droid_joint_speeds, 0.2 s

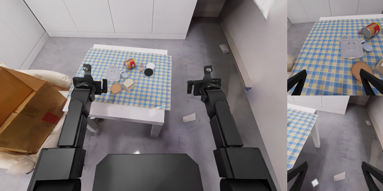R joints -5 7 0 -84 1 0 33, 605 -263 120, 84 -8 -54, 0 -99 14, 99. L joints 6 -8 0 85 0 -1 -33, 608 269 130, 84 8 -53, 1 -99 -13, 99. Torso joints 155. Base. Camera 220 25 647, 50 0 -87, 0 -100 0

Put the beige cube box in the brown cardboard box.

[0.00, 0.00, 0.00, 0.00, 0.00, 0.00, 0.00, 0.00, 0.00, 0.00, 0.00, 0.00, 0.00, 0.00, 0.00, 0.01, 0.000, 0.039, 0.030, -0.06]
